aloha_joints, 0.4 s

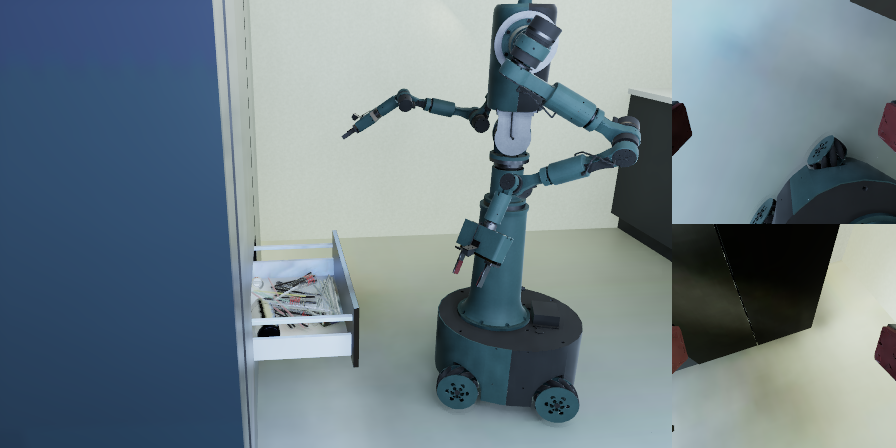R joints 119 -88 73 75 -9 -52 -157, 668 -418 459, 81 -3 -59, -4 -100 1, 86. L joints -29 -94 117 -119 56 57 -80, 158 413 248, 32 28 -91, 68 -74 1, 86. Base. Camera 191 1944 943, 20 -92 -34, -98 -22 0
[-0.512, -1.647, 2.050, -2.071, 0.978, 0.992, -1.402, 1.00, 2.081, -1.538, 1.274, 1.310, -0.161, -0.904, -2.741, 1.00, 0.000, 0.000, 0.000]

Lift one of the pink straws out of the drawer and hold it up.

[-0.512, -1.647, 2.050, -2.071, 0.978, 0.992, -1.402, 1.00, 2.081, -1.538, 1.274, 1.310, -0.161, -0.904, -2.741, 1.00, 0.020, 0.001, -0.018]
